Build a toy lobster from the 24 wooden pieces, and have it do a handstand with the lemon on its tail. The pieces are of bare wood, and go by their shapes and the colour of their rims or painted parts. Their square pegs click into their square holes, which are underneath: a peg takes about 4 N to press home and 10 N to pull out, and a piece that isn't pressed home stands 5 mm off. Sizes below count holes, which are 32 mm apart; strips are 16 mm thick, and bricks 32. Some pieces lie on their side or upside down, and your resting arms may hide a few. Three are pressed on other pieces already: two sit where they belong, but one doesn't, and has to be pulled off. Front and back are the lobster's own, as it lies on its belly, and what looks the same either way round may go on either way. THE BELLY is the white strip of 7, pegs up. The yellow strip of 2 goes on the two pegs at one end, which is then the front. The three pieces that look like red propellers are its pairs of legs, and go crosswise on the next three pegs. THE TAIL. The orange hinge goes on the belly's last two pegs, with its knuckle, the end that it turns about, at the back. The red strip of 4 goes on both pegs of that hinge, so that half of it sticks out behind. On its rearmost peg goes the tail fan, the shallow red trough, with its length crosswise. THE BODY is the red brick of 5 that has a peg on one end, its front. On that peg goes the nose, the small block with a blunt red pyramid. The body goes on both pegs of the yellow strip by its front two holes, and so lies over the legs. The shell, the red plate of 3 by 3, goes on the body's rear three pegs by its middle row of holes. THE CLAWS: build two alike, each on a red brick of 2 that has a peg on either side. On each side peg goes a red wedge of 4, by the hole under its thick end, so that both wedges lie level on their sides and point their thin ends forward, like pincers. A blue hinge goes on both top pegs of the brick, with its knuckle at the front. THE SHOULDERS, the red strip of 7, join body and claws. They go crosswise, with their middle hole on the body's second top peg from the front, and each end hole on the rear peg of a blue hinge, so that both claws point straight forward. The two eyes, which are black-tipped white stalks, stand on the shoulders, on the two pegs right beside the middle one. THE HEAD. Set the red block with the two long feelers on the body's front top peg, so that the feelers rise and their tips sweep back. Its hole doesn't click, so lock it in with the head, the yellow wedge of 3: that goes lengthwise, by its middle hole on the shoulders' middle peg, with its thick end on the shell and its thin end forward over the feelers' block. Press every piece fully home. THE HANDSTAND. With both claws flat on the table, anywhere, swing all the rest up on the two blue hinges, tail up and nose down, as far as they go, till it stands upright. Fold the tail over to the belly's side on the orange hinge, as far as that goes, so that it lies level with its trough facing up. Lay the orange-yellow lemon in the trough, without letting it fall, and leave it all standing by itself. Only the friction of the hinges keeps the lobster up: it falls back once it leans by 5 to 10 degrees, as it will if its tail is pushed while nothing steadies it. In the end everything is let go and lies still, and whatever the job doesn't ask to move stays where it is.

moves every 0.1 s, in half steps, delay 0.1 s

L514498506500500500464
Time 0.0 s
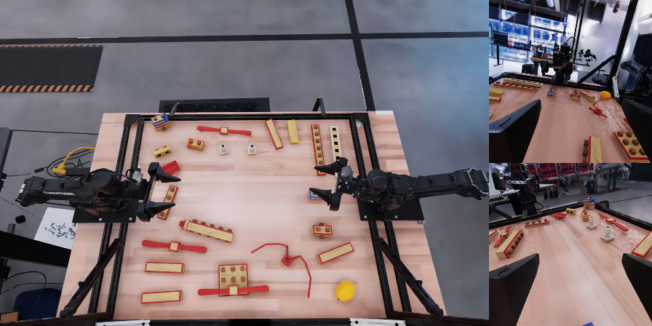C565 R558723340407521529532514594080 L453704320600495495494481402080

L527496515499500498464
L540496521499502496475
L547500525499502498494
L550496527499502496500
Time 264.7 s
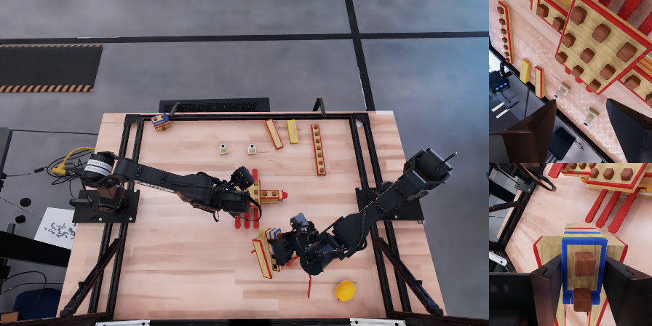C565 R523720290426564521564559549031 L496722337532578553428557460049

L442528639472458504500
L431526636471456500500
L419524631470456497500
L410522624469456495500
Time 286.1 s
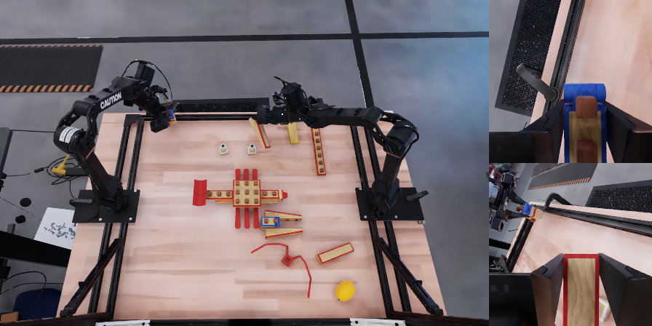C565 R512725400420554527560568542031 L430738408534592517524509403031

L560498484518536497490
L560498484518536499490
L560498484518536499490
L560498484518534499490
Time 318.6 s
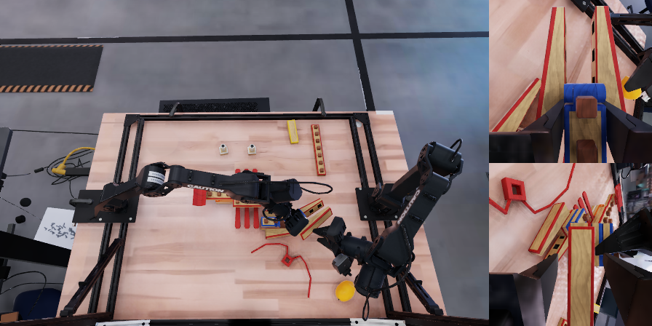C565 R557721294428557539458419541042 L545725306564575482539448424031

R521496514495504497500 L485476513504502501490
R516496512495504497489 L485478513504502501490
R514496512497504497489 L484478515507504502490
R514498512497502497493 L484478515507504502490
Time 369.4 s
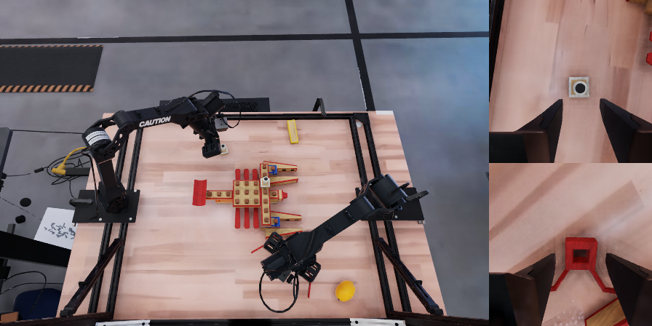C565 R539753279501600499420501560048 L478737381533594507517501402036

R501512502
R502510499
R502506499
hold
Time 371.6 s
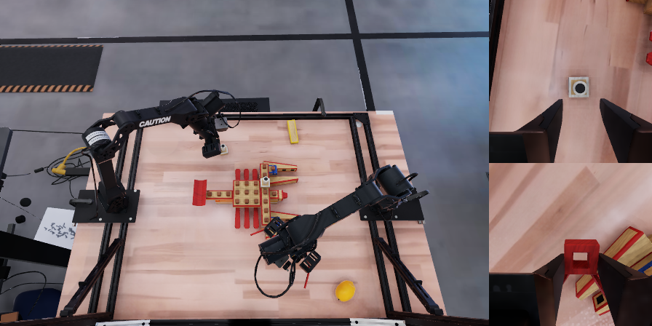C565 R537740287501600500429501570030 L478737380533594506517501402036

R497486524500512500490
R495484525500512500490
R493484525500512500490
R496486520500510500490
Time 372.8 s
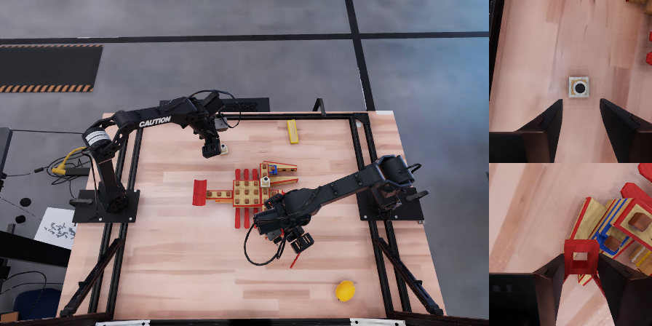C565 R535733302501600500448501586030 L478737380533594506517501402036

R495490525500512500490
R494492529500514500490
R494492529500514500490
R494490529500514500490
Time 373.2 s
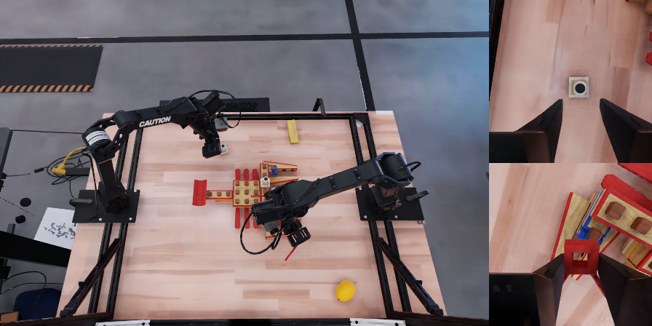C565 R534731306501600500456501590030 L478737380533594506517501402036

R496490526499512502490
R496494526499512502490
R496496526500514500490
R494496529499516498490
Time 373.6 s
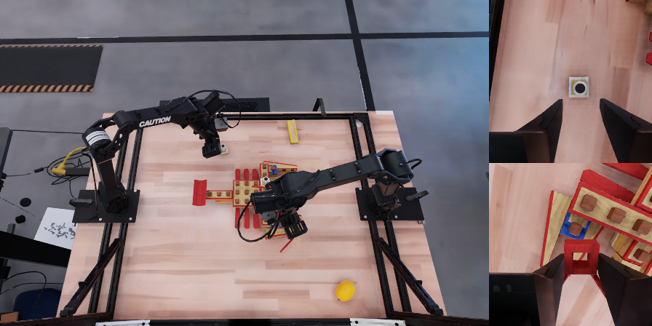C565 R533730312500600499463501593030 L478737380533594506517501402036

R492494530500516500490
R492496530500514500490
R496498526500512500490
R496498526500512500490
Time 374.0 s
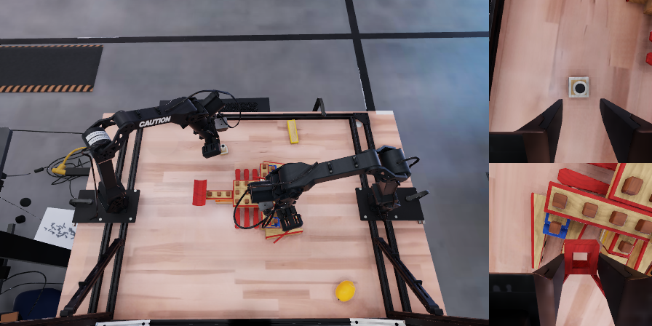C565 R532729317500600500473501596030 L478737380533594506517501402036

R494500529500514500490
R494500527498514501490
R496500526498514501490
R495498525500512500490
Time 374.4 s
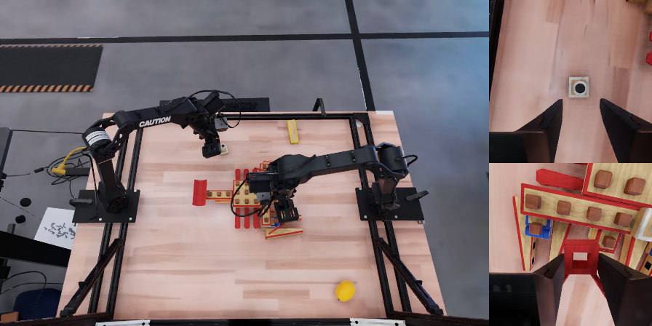C565 R531729323501600499482501598030 L478737380533594506517501402036

R494498521500510500490
R495500518500510500490
R497502511500506500490
R499504509500506500490
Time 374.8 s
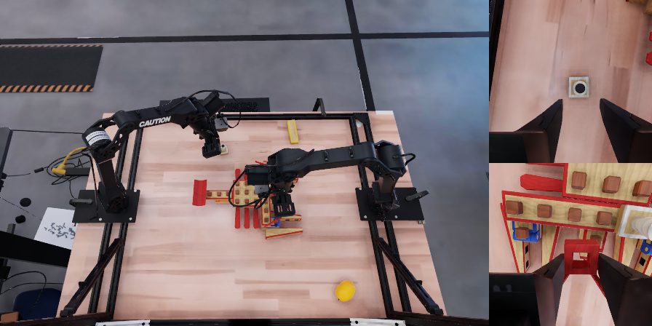C565 R530729327500600499489501599030 L478737380533594506517501402036

R497504511
R498506513500506500490
R497504511500506500490
R497504511500506500490
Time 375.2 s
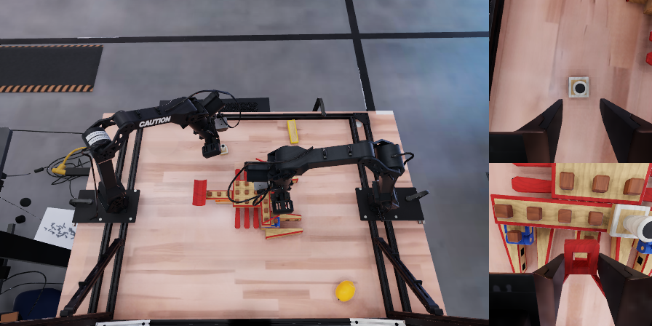C565 R530730329500600499492501600030 L478737380533594506517501402036

R497504509
R498506507500504500490
R499508504
R499510504
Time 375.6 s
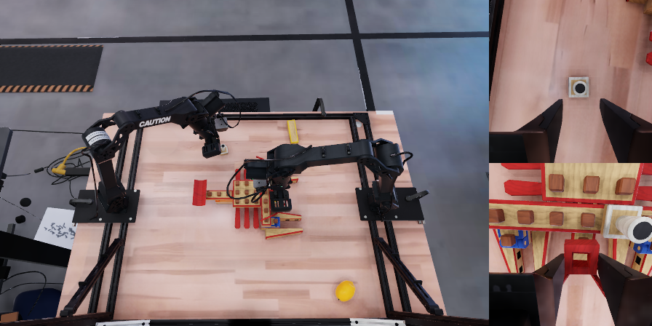C565 R529730330500600499495501600030 L478737380533594506517501402036

R499510504
R499510504500502500490
R499510504
R497510505500504500490
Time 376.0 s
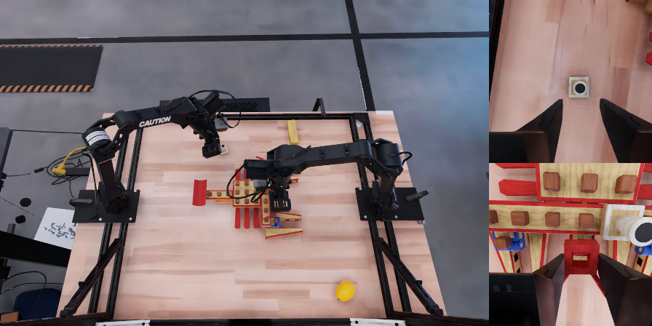C565 R529732331500600499496501600030 L478737380533594506517501402036

R499506502
R501506502
R501508502
R501508502
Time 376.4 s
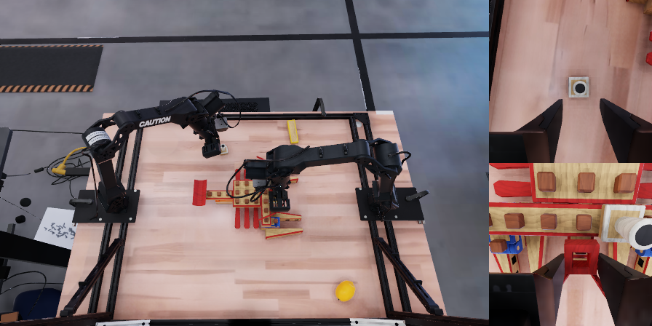C565 R529734332500600499498501600030 L478737380533594506517501402036

hold
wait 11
R501502502
R503504503499500498490
R501506502
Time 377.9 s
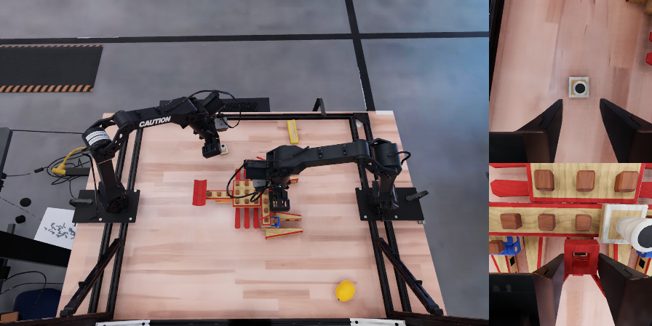C565 R529735332500600499498501600030 L478737380533594506517501402036

R500508500
R500506500
R500506500
R500504500
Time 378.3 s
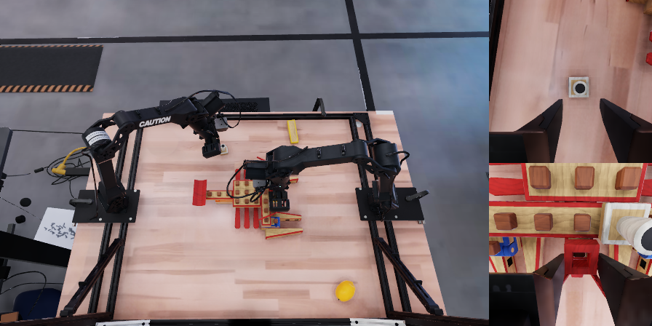C565 R530736332501600499498501600030 L478737380533594506517501402036

R500508500
R500508500
R498508501
R500510500
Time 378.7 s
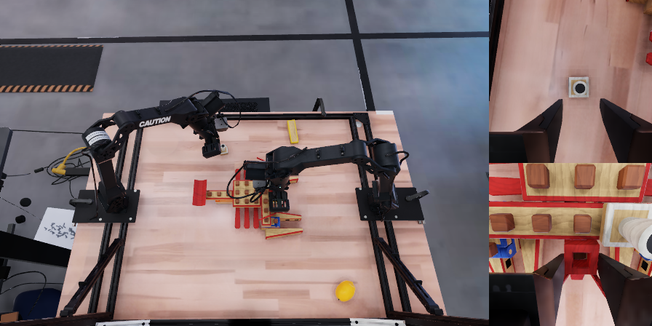C565 R530737332501600499498501600030 L478737380533594506517501402036

R500510500
R500510500
R502508499499500498490
R502510499
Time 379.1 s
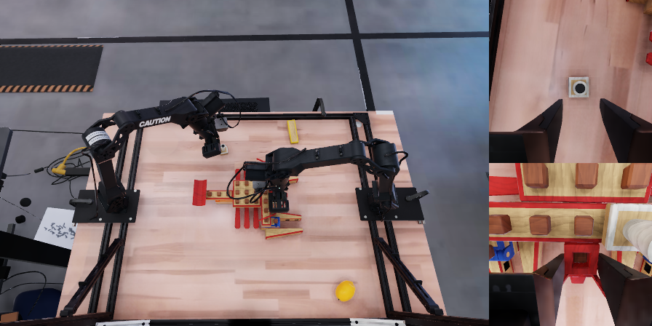C565 R530739332501600499498501600030 L478737380533594506517501402036

R500506500
R502508499499500498490
R504510499501500496490
R500500500500500500490
R500500500
R502504499
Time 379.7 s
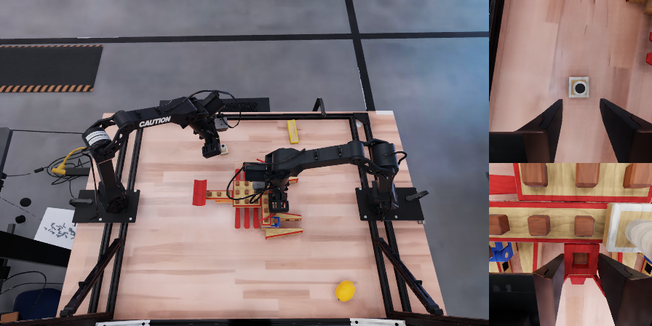C565 R530739332502600499498501600030 L478737380533594506517501402036

hold
hold
hold
R502500499499500498520
R502498499501500498520
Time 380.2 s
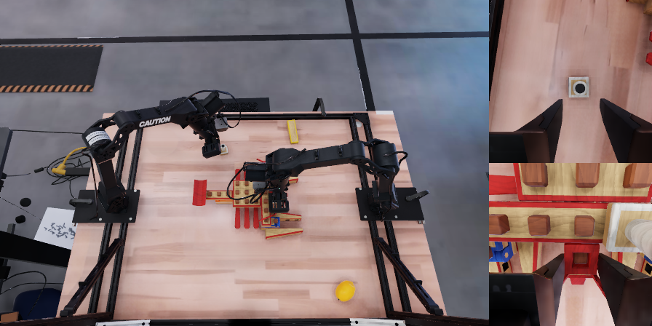C565 R530739332501600499498501600030 L478737380533594506517501402036

R500500500499500498517
hold
hold
hold
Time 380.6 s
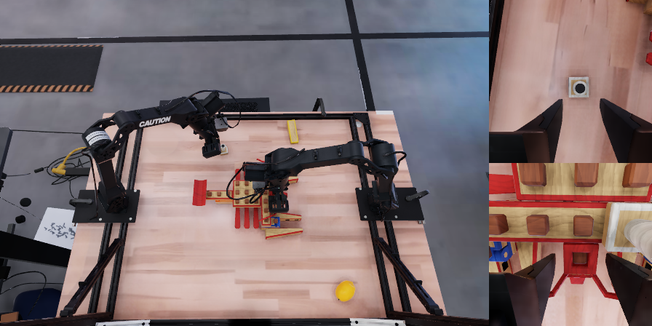C565 R530739332502600499498501600048 L478737380533594506517501402036

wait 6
R500466500501500502500
R498434501
R482404501501500510500
R469394501503500516500
R465404500501500518500
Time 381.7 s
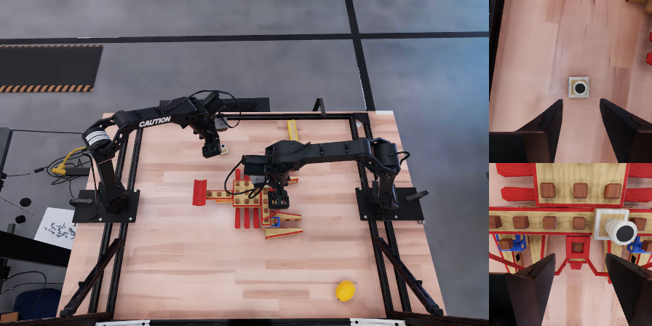C565 R527726332498600499498501600048 L478737380533594506517501402036

R469420501501500516500
R467420502501500516500
R461412503501500518500
R475444501500500513500
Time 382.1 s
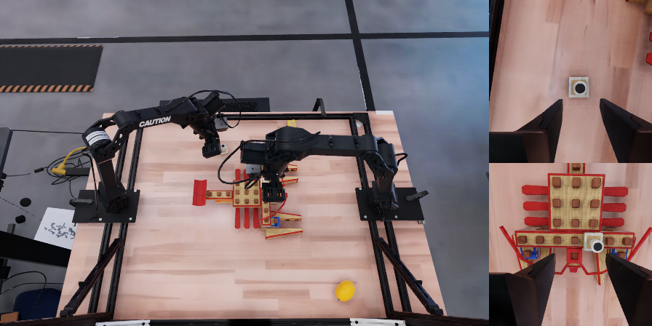C565 R519709333486599500498500600048 L478737380533594506517501402036

R494482500
hold
hold
hold
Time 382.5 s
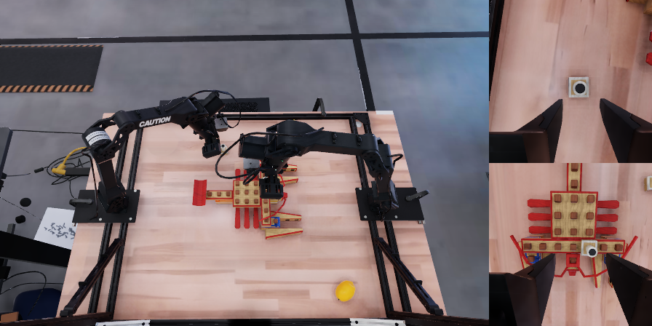C565 R517704333482598500498499600048 L478737380533594506517501402036

hold
R499504511500506500500
R496518543499520498500
R496536589496542495500
R502554629493562492500
R517568660491576492500
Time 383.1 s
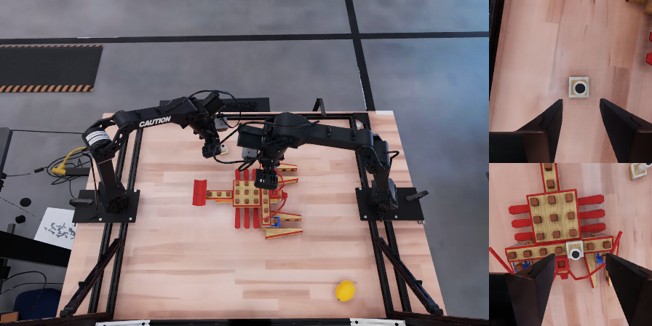C565 R517709344485599502517501598048 L478737380533594506517501402036

R538578679489586493500
R557584688489592493500
R579584685489594491500
R596582670489590493500
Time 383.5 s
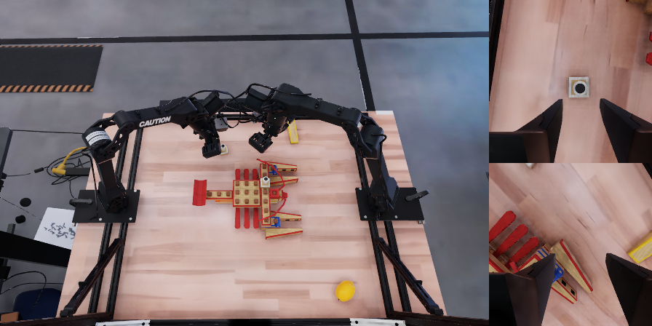C565 R526725380492600504570503571048 L478737380533594506517501402036

R602574644490582495500
R598564615492570494500
R579548582494554495500
R550530548498532499500
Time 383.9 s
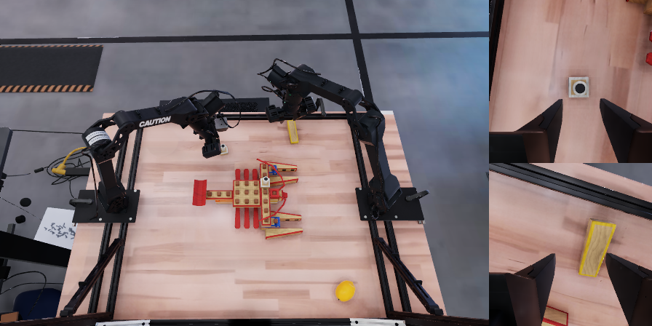C565 R546739406499600500597501524048 L478737380533594506517501402036

R520512517498512501500
R503502503
hold
hold
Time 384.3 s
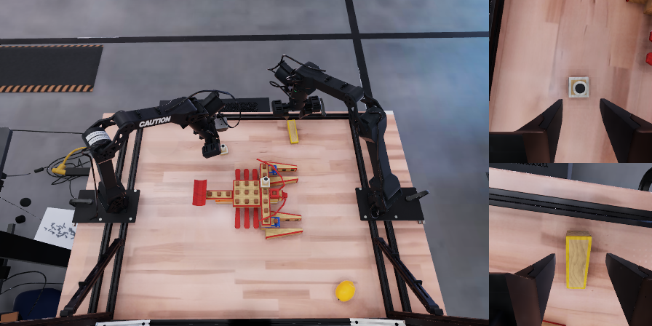C565 R550741410499600500599501515048 L478737380533594506517501402036

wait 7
L504510501
L508520500
L509524501
L509524503
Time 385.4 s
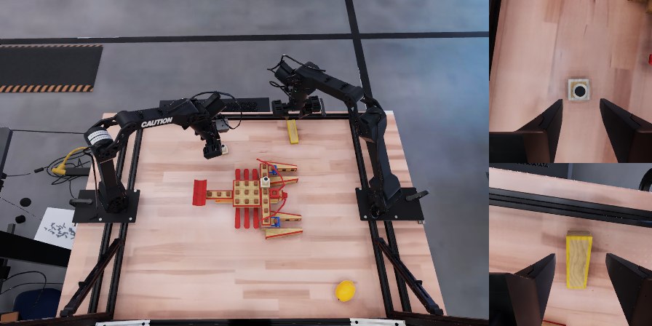C565 R550741410499600500599501515048 L479739380533594506517501401036

L509524501
L508522500
L504514501
L505510503
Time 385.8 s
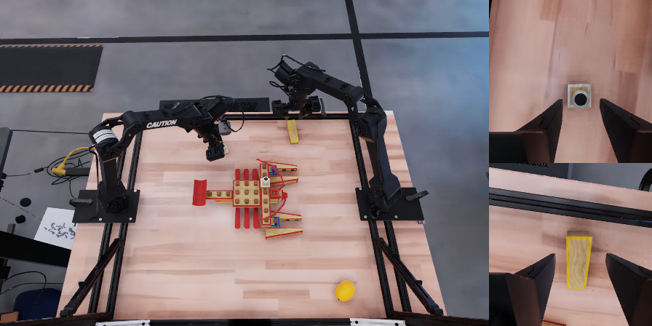C565 R550741410499600500599501515048 L481743381533594506517501401036

L503510503
L504512501
L504510501
L502510501
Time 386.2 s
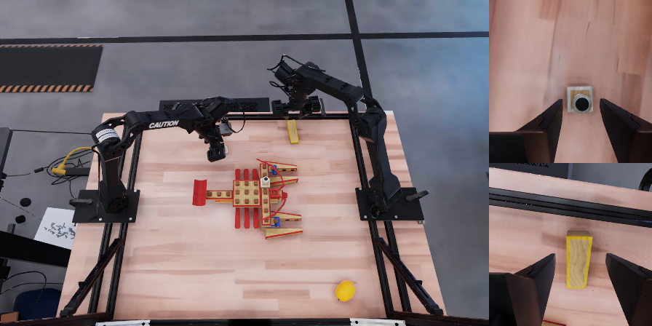C565 R550741410499600500599501515048 L482746381533594506517501401036

L502510501
L504508501
L500506500
L500502500
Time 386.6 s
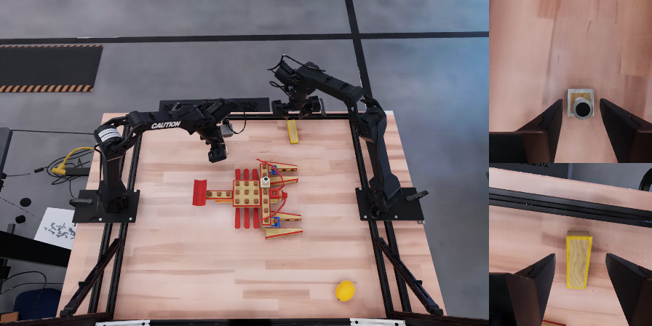C565 R550741410499600500599501515048 L482747381533594506517501401036

hold
L501500502500500500464
L499500502498498501464
L501498502500500500476
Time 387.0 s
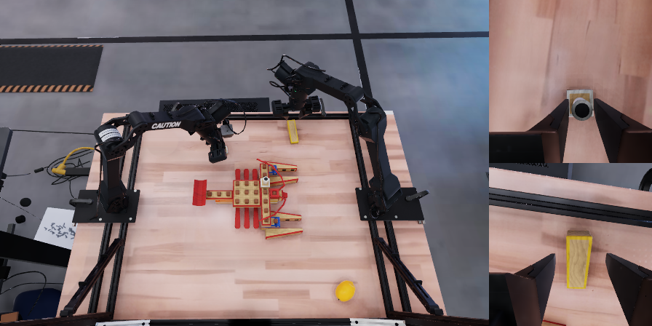C565 R550741410499600500599501515048 L483748381533594506517501401021

L500500500500500500483
L500500500500500500483
L500500500500500500483
hold
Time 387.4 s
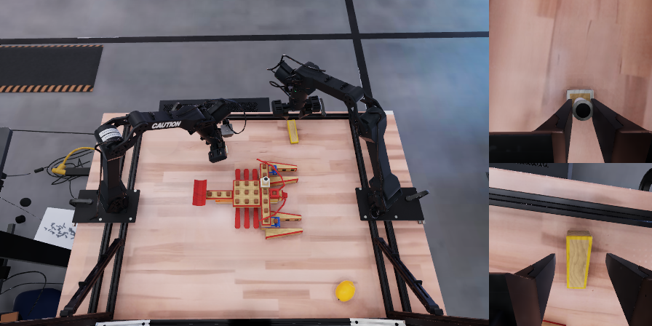C565 R550741410499600500599501515048 L482748381533594506518500402018

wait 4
L499472496
L500446494
L503424474499502498490
L504420457
L506426438500504500490
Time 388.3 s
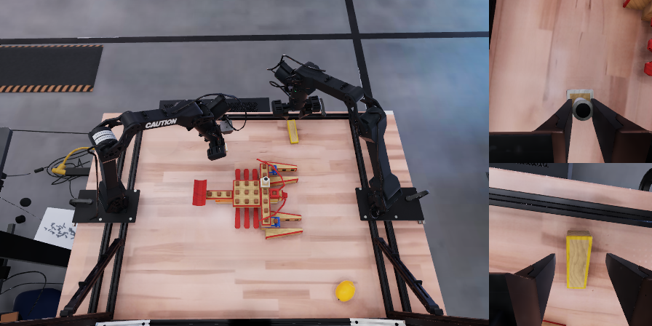C565 R550741410499600500599501515048 L483737378533594506516500401018

L505434427500506500490
L510440422500506500490
L512440423500506500490
L515452433
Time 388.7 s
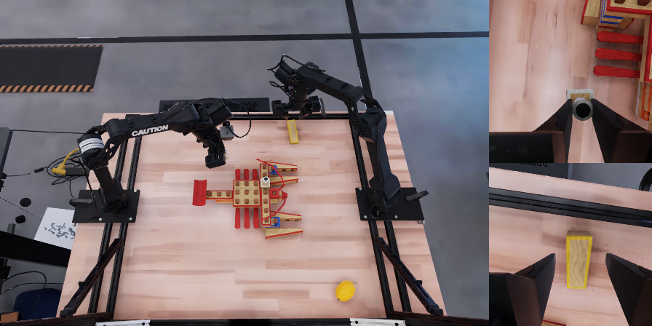C565 R550741410499600500599501515048 L485724363534594504512500401018

L514462443500504500490
L518472451
L523474451500504500490
L530480453
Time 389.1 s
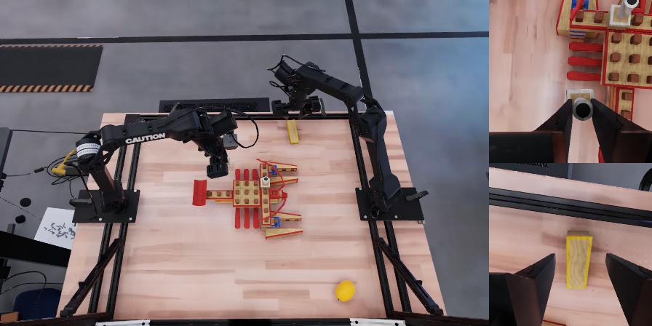C565 R550741410499600500599501515048 L488716352534594503510500400018

L534484454500504500490
L539490457
L542494458498504499490
L544498459
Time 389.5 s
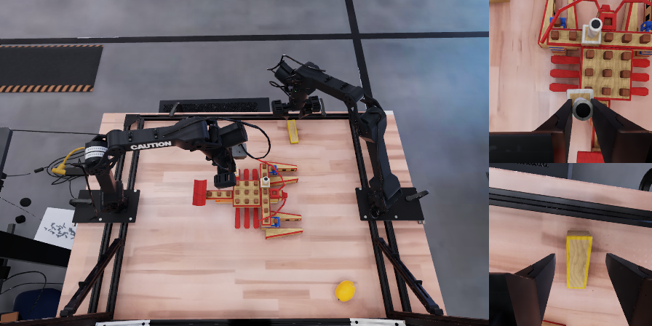C565 R550741410499600500599501515048 L495713343534594503507500400018

L545500461500504500490
L547502463
L548504465500504500490
L543506468
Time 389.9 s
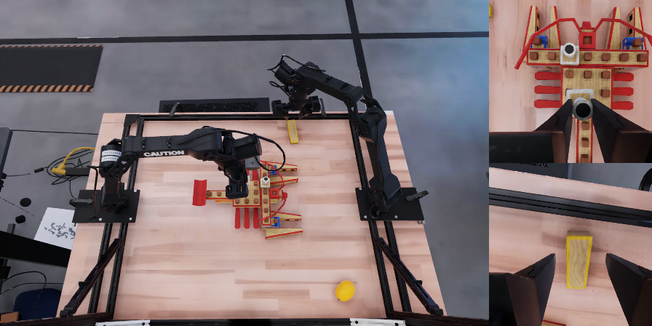C565 R550741410499600500599501515048 L505713335534594501504500400018

L540504473
L532504480
L526504482500502500490
L523502485
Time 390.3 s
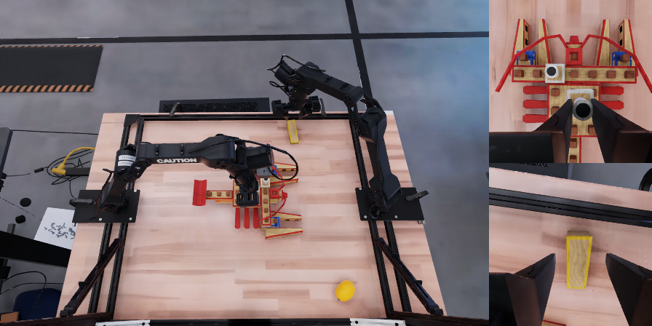C565 R550741410499600500599501515048 L512714329534594501503500400018

L523504485
L523504485500502500490
L523504485
L521506487
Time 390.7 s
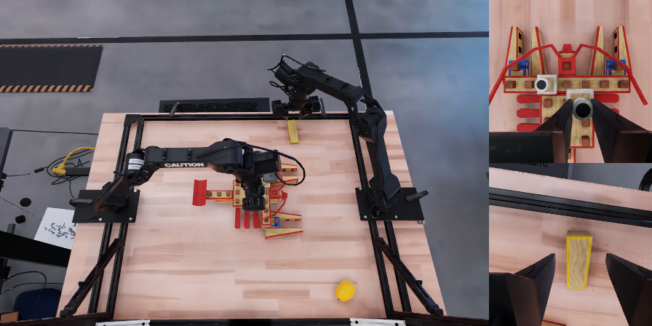C565 R550741410499600500599501515048 L517715326534594500502500400018

L519510488
L516516491
L512516492
L509516495500502500490
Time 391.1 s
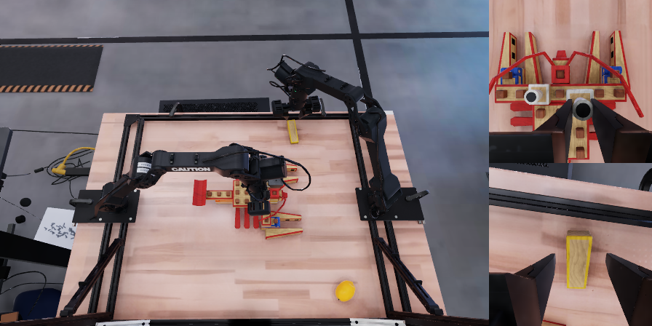C565 R550741410499600500599501515048 L520717324534594500501500400018

L506508498
L502508499
L500508500
L500512500
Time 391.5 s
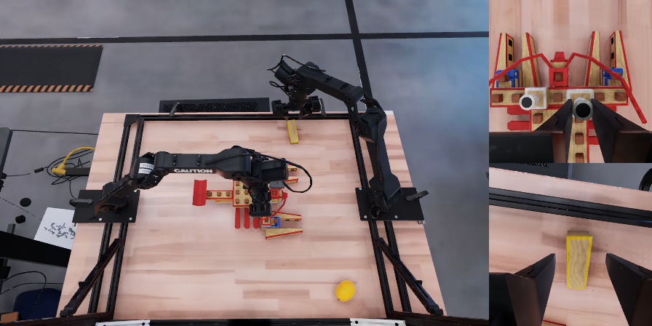C565 R550741410499600500599501515048 L521720323534594500501500400018

L502510499
L502510499
L499506498
hold
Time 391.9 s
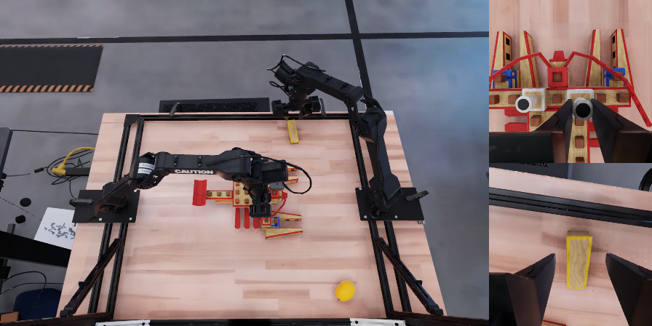C565 R550741410499600500599501515048 L521722323534594500501500400018

hold
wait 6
L502506499
L502508501499500502490
L502510501
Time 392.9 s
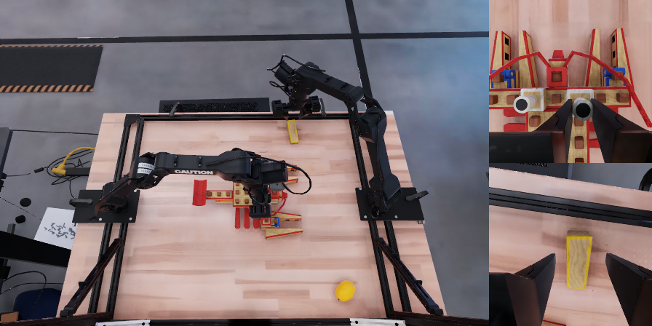C565 R550741410499600500599501515048 L521722323534594500501500400018

L502506501
L502508499
L500508500
L500508500
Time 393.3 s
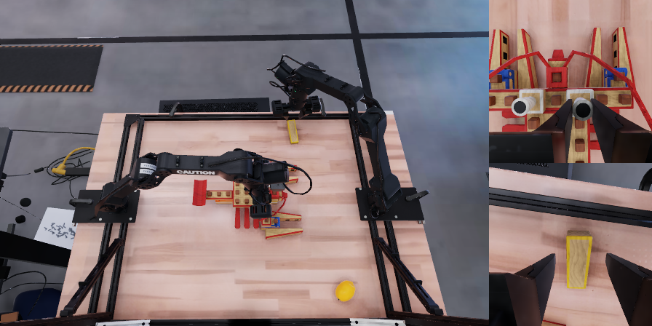C565 R550741410499600500599501515048 L521724323533594500501500400018

L500506500
L500508500
L500508500
L500510500
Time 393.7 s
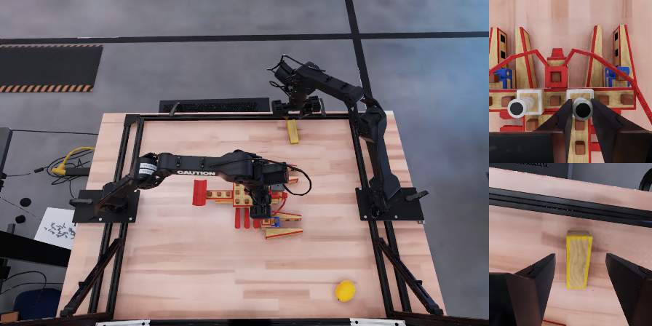C565 R550741410499600500599501515048 L521725323533594500501500400018

L500510500
L500508500
L500506500
L500510500501500502490
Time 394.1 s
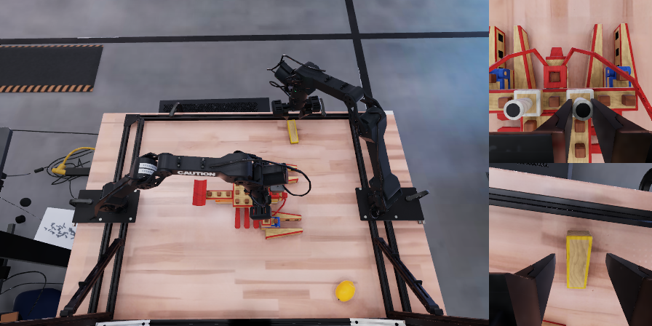C565 R550741410499600500599501515048 L521726323533594500501499400018

L498514501
L498512499499500504490
L498516501
L498514501
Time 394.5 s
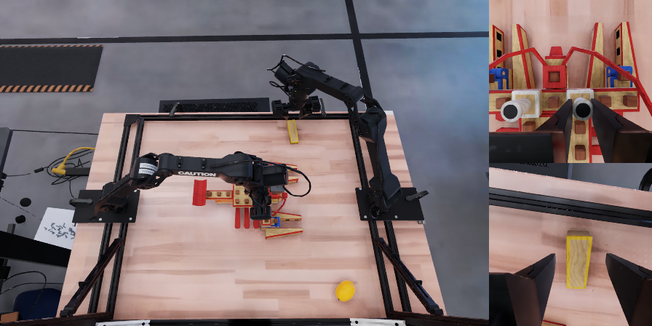C565 R550741410499600500599501515048 L521728323533594500500499400018

L500500500
L500500500500500500490
hold
L498504501
